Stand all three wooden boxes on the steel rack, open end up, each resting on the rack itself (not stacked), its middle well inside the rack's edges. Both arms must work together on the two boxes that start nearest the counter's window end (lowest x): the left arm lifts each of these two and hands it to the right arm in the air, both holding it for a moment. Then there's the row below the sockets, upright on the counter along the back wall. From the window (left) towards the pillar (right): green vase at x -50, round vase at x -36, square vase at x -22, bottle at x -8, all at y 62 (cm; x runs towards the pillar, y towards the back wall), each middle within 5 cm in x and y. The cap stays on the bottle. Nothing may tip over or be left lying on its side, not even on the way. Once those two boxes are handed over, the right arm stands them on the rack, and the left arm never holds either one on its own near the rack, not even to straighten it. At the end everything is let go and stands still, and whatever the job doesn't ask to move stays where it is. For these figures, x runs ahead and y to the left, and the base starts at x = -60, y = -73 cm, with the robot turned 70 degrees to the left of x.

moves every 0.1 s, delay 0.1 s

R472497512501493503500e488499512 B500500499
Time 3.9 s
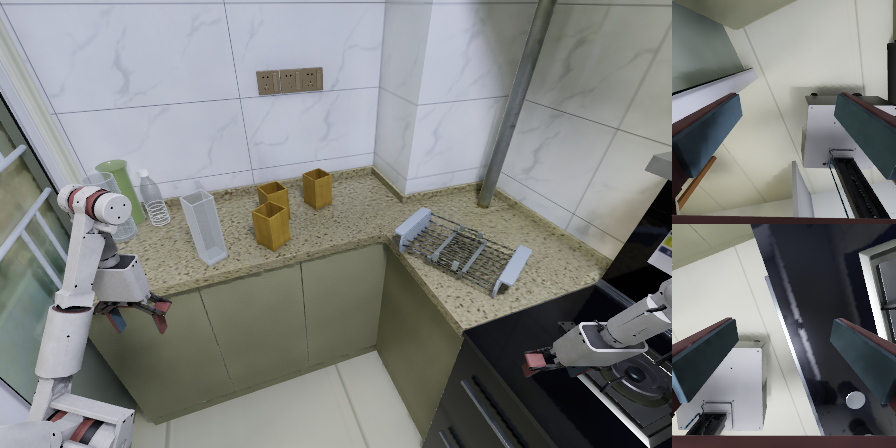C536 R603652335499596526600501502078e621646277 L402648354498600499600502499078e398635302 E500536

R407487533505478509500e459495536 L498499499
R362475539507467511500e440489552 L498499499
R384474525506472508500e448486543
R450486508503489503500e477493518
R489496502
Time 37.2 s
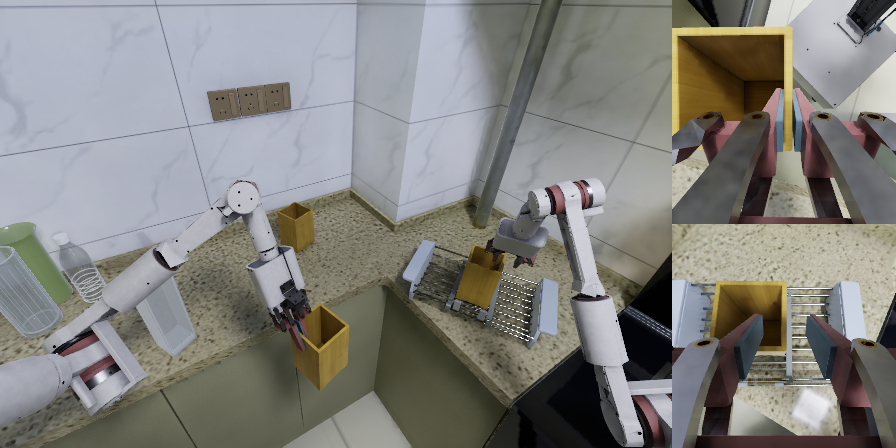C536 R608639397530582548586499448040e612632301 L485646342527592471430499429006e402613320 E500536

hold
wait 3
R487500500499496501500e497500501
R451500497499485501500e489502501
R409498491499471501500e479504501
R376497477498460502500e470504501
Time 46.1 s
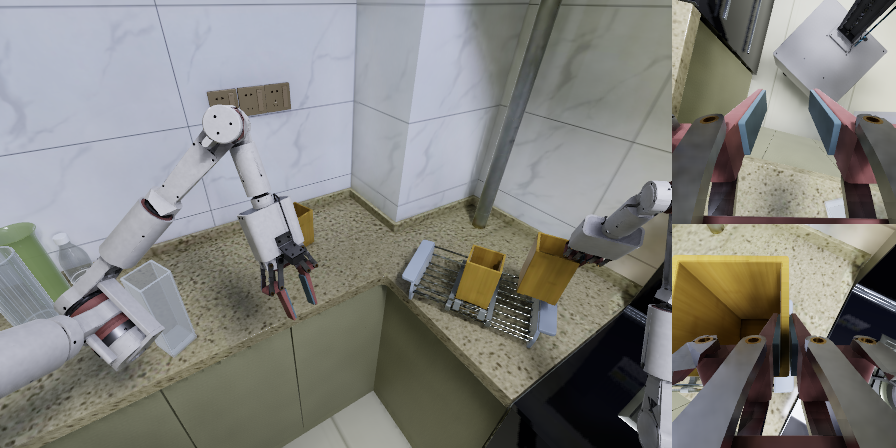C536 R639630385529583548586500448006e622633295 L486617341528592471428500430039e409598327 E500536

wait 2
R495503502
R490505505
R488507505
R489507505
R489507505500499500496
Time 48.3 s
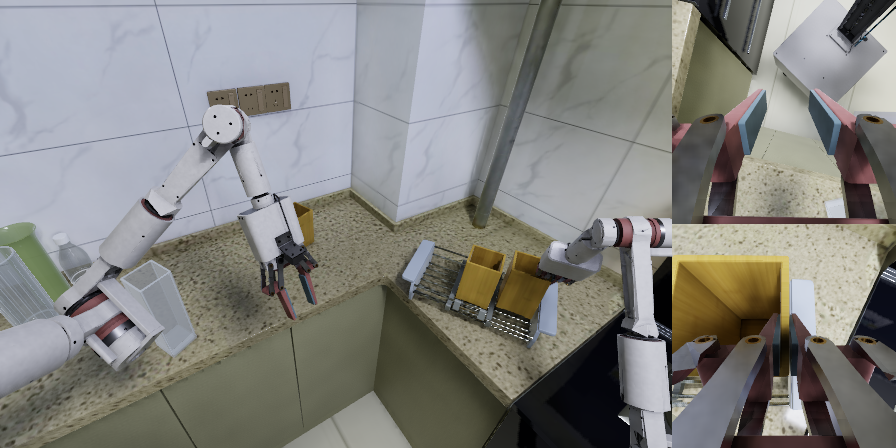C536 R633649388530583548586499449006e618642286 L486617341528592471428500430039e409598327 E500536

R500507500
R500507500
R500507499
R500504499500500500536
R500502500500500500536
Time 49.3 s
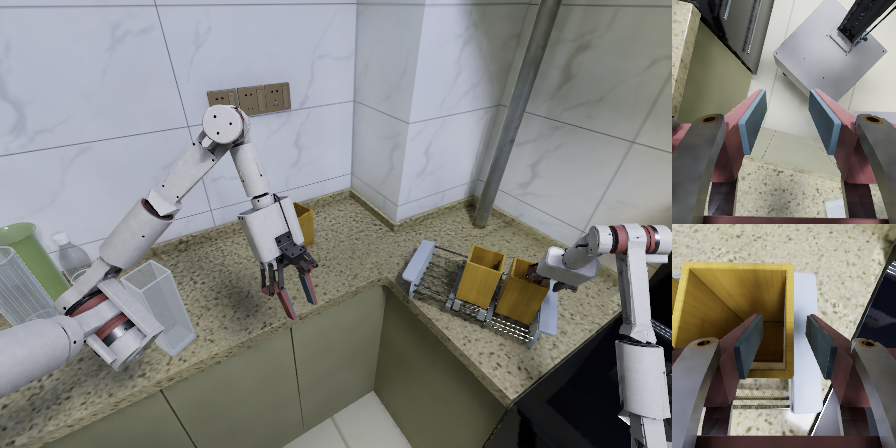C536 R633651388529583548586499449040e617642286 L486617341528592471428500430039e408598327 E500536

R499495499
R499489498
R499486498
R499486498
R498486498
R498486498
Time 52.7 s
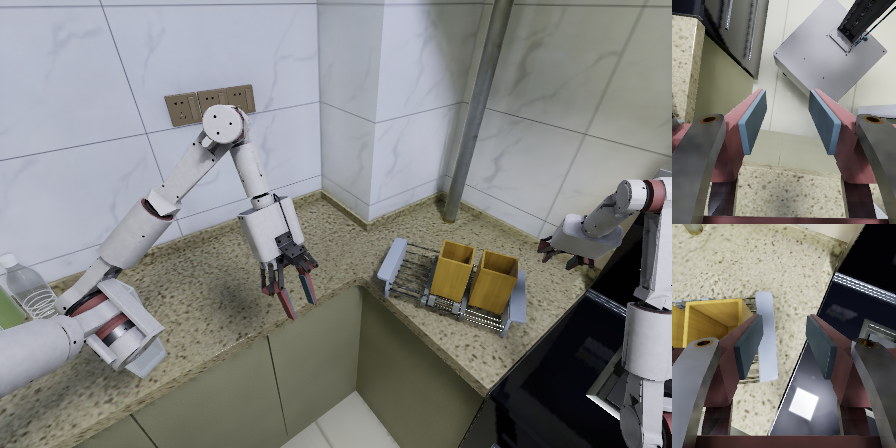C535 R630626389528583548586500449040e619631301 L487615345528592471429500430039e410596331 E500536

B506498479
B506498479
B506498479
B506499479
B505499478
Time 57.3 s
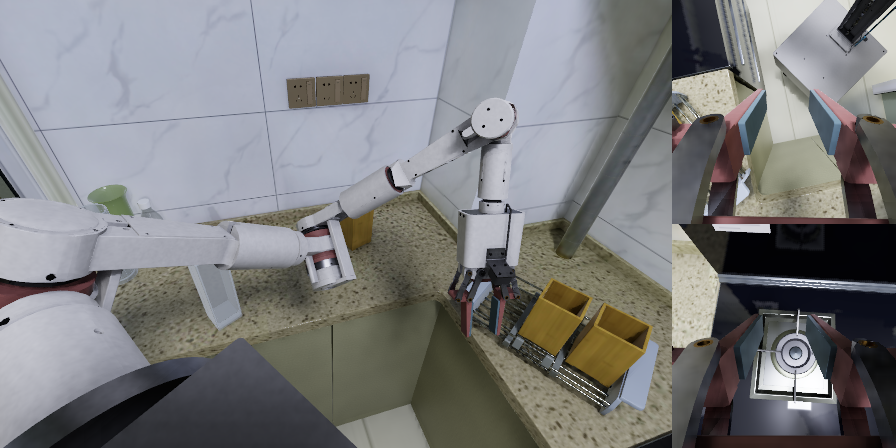C537 R697623267553583518532500405040e632627208 L561611327503592460400500493039e492593367 E541537

L511497511499492497500e497504501
L520495524496486494500e493508501
L527493540494480492500e489512502
L529492556493473490500e487515502
L528491573492468489500e484518502
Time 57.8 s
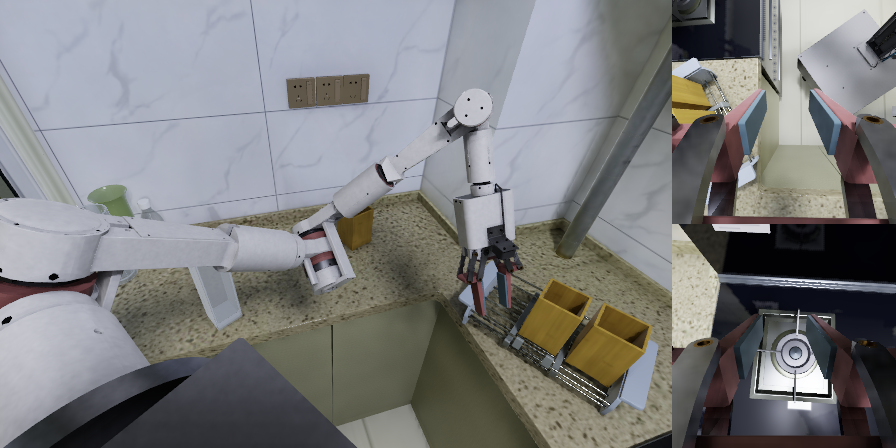C537 R697623267553583518532500405040e632627208 L574607347532585458411512457039e487598367 E541537

L521495590492464489500e482519501
L510499605491461489500e481520500
L495504618491459490500e480521499
L476512626492457491500e479520498
L456520627492457492500e478521497
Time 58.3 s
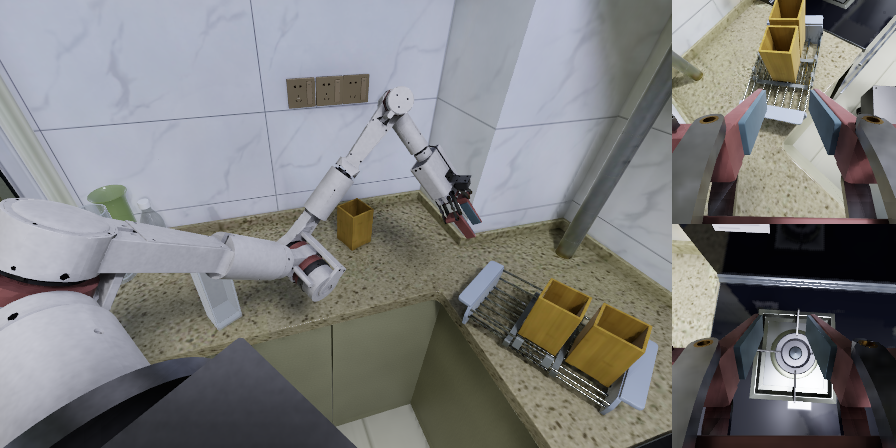C537 R697623267553583518532500405040e632627208 L573609410570570488470513405039e477609367 E541537

L437530623492459494500e479519497
L424536611493461496500e481518496
L415539595494463498500e482516495
L413540578495468499500e483515495
L416538562496472499500e486512496
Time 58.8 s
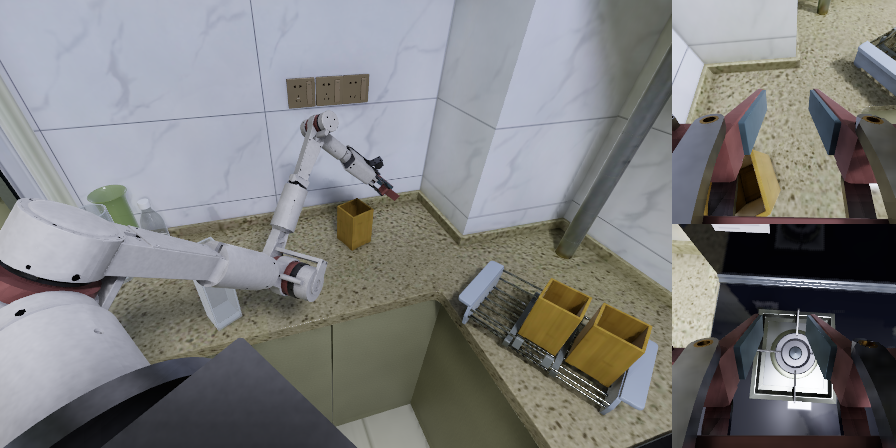C537 R697623267553583518532500405040e632627208 L536627460569567527534503406039e469617365 E541537

L428533543496478500500e489510496
L446525528497484501500e492506498
L467514515498491501500e495504499
L488506505e498501500
L498501501
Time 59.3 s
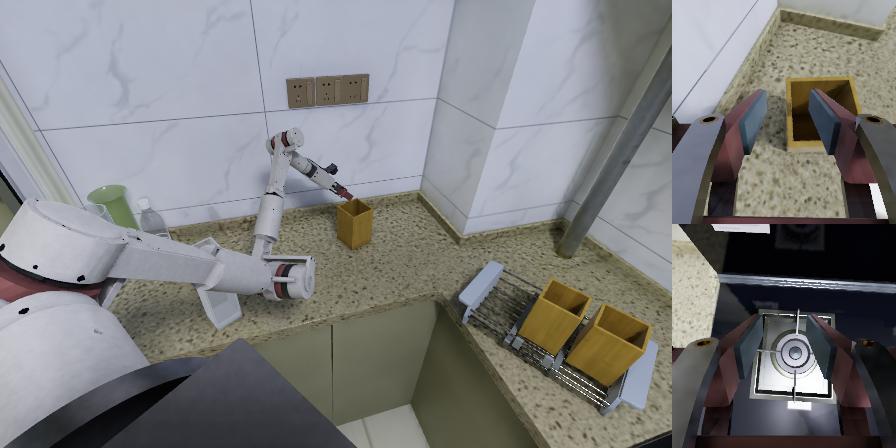C537 R697623267553583518532500405040e632627208 L511639475559570540557499418039e464621363 E541537

hold
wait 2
L501506498
L503511495500499500500
L503513493
L504513497
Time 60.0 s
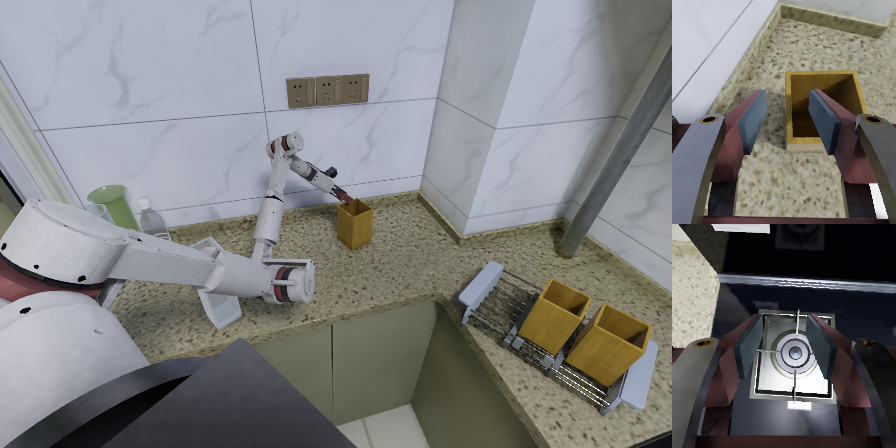C537 R697623267553583518532500405040e632627208 L511642473559570541557499418039e464622362 E541537

L505513502
L505512503
L505513503
L505513503
L505512503
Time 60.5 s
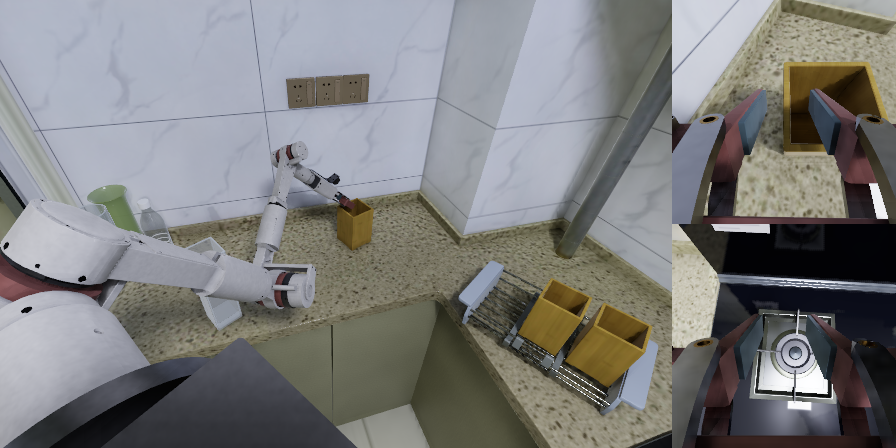C537 R697623267553583518532500405040e632627208 L513648475559569541558499419039e465624360 E541537

L505511503
L504508502
L501504500500500500460
L500501500500500500460
L500500500500500500473
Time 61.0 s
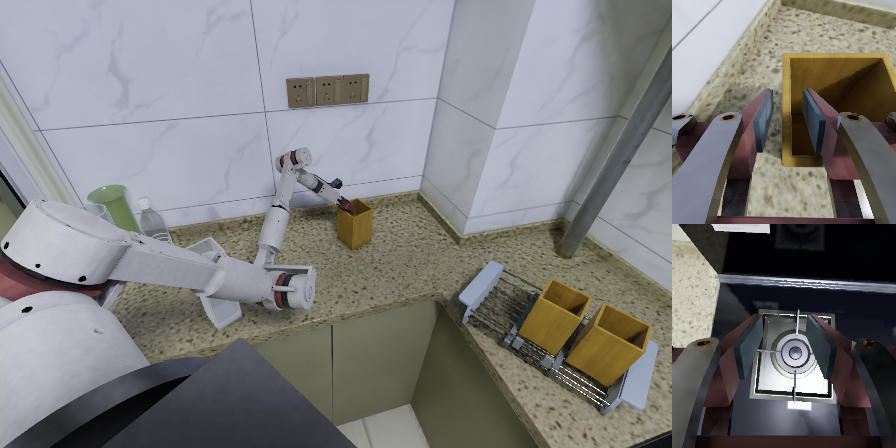C537 R697623267553583518532500405040e632627208 L515652476559569541558499419008e465624360 E541537

L500500500500500500493
L500500500500500500495
L500500500500500500495
L500500500500500500495
L500494500
L500488500
L500486500
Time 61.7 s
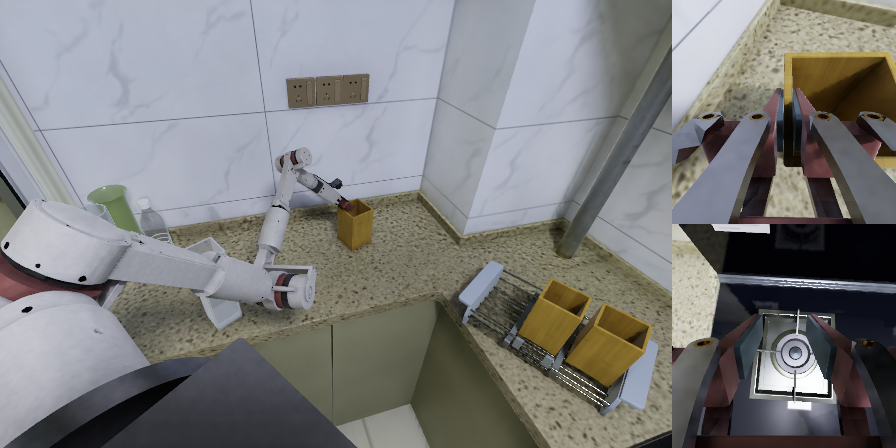C537 R697623267553583518532500405040e632627208 L514651475558571540558499418006e465623361 E541537

L500486500
L501485501
L501485501
L500487501
L500494501
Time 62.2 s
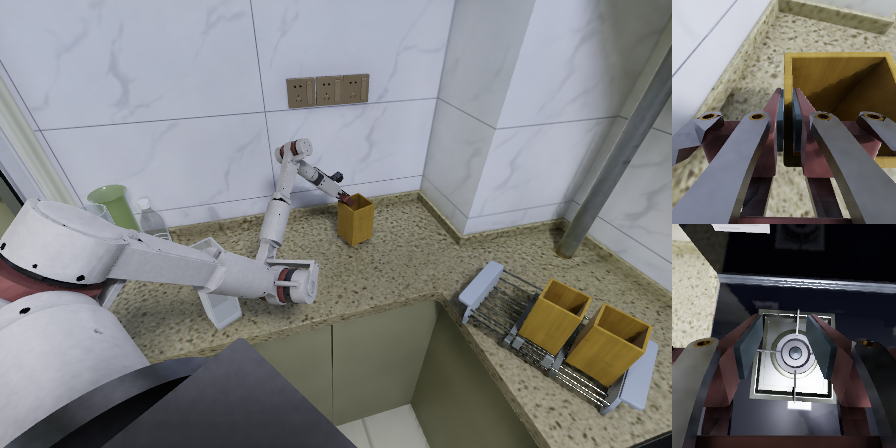C537 R697623267553583518532500405040e632627208 L515644475558570540558499418006e466621362 E541537

hold
hold
hold
L502499499e501501499
L509496497e502500500
L519492495499499500495e502498501
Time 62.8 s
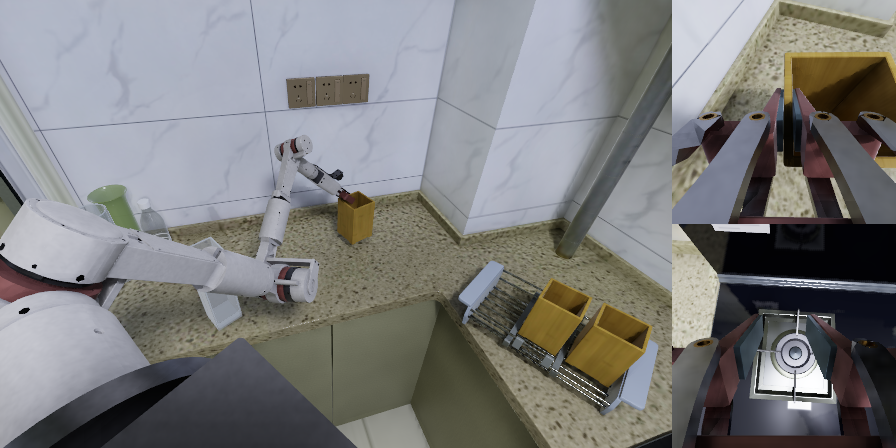C537 R697623267553583518532500405040e632627208 L516643475558570541558499419006e466621362 E541537

L527489493498499501495e503497502
L535486489498500502495e505495503
L542483486499499502495e506494503
L548482482499499502495e507494503
L553482476499500502495e508492504
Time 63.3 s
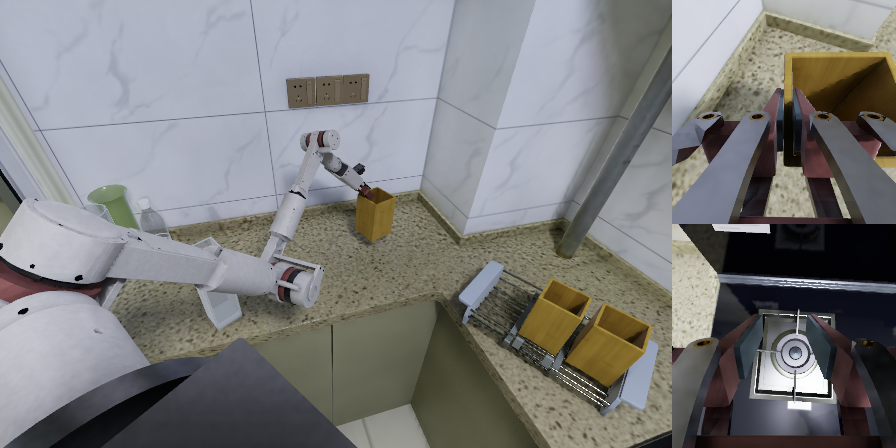C537 R697623267553583518532500405040e632627208 L536635469555574540561498421006e469618364 E541537

L555481472499499502495e509492504
L557482467499498502495e510491503
L558482463500498502495e511491503
L558485458501498502495e511491502
L556487454502498501495e511492501
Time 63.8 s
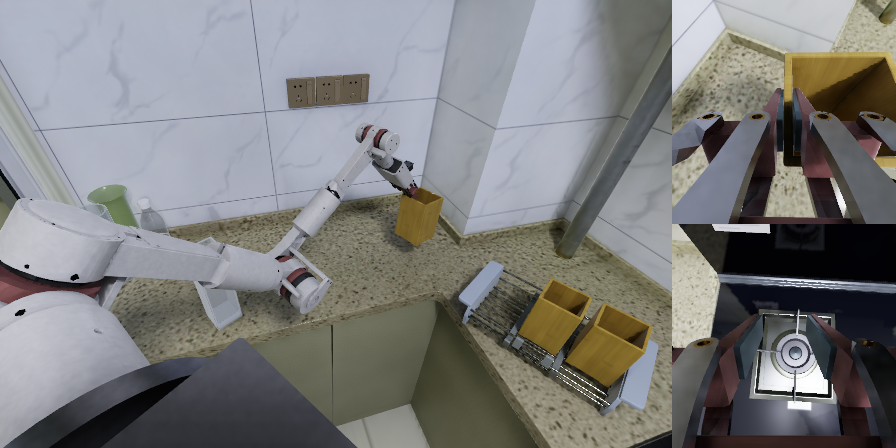C537 R697623267553583518532500405040e632627208 L569625447551576541565498424006e475613366 E541537

L553490451502499500495e511492501
L549493450502499500495e511491501
L545495449502498500495e511491501
L540497449503498499495e511492500
L535501451503499499495e510493499
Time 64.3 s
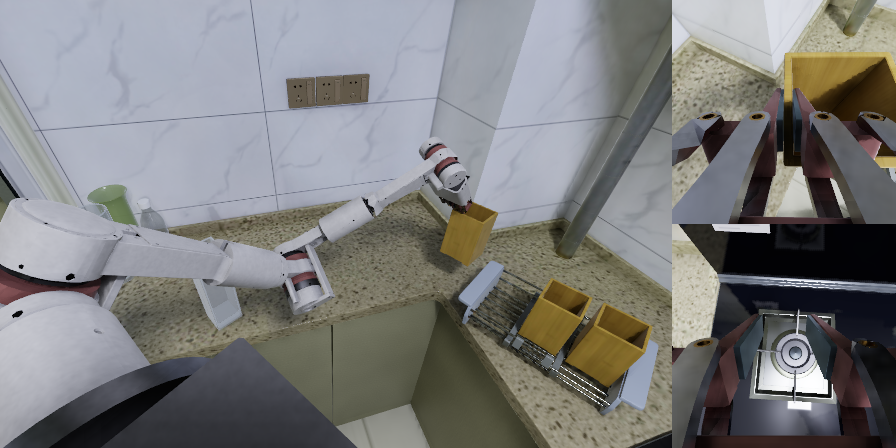C537 R697623267553583518532500405040e632627208 L593623420549574546569499428006e481608366 E541537

L529503455502500499495e509493499
L524503458502500499495e508494499
L518504464502500498495e506495499
L514504471e505497499
L509503480501500499495e505497499
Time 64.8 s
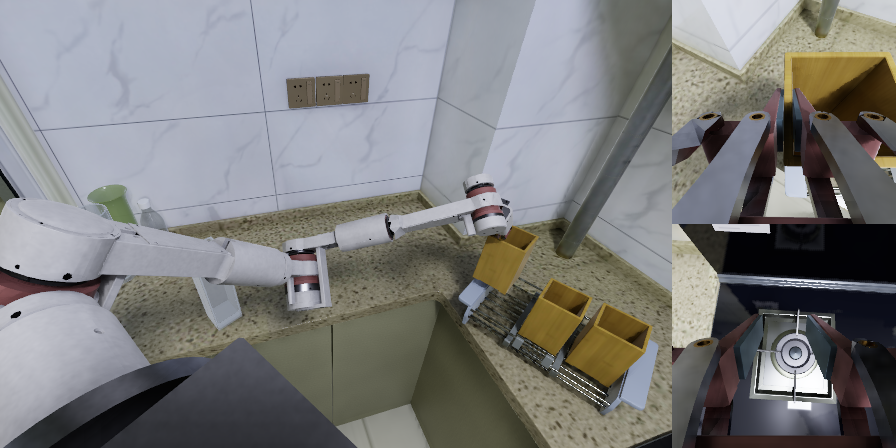C537 R697623267553583518532500405040e632627208 L603624402551571549569500428006e484606366 E541537

L506502489e503498500
L502501496e502499500
hold
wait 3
L502504495
L503507491
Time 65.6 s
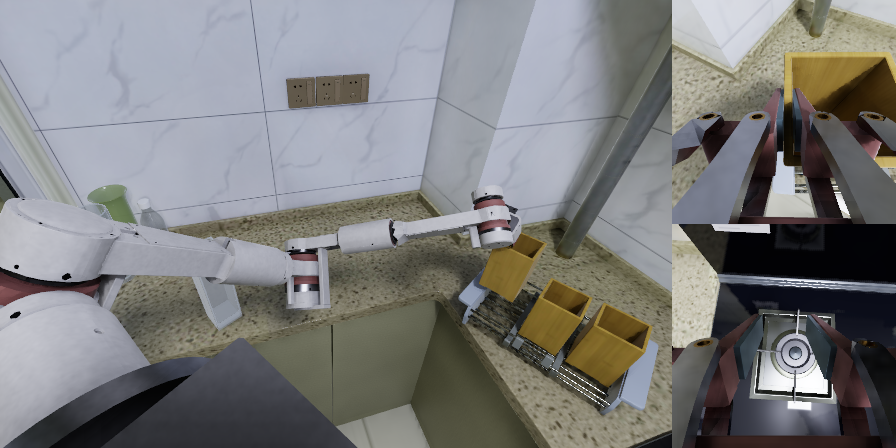C537 R697623267553583518532500405040e632627208 L605625399551570549570499428006e485606365 E541537

L504509490
L504510490e506511487
L503510489e506513485
L502513492
L501514498
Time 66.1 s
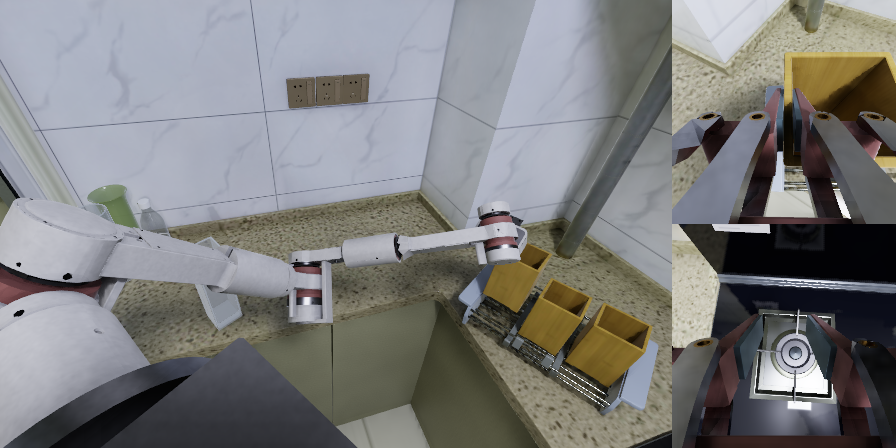C537 R697623267553583518532500405040e632627208 L607631394551570549570499428006e486611360 E541537

L500514500
L499515500
L499515500e499511491
L500509500e502509490
L499511499
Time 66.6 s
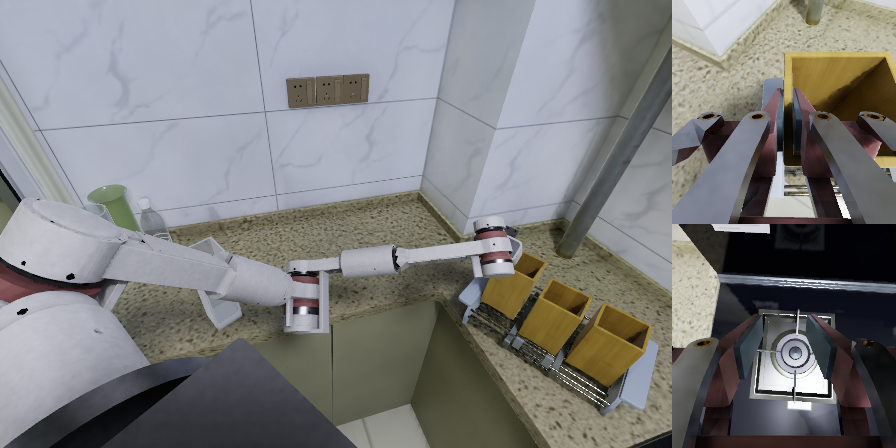C537 R697623267553583518532500405040e632627208 L606637394551570549570500428006e485614358 E541537

L500513499
L500515500
L500515500
L499514500
L499509500
